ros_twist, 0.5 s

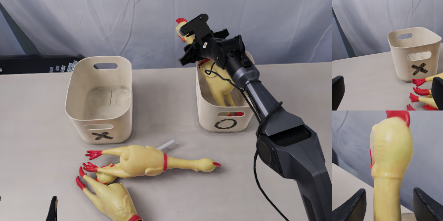R 663 -98 176, 80 22 -56, 43 -85 29, 49. L 182 290 199, 100 -4 -8, -5 -98 -17, 100. Camera -14 28 727, 61 -3 -79, -5 -100 0

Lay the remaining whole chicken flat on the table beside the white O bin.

right_twist: {linear: {x: -0.101, y: 0.014, z: 0.057}, angular: {x: -0.11, y: 0.15, z: 0.15}}
right_gripper: {position: 0.051}
left_twist: {linear: {x: 0.000, y: 0.000, z: 0.000}, angular: {x: 0.00, y: 0.00, z: 0.00}}
left_gripper: {position: 0.100}
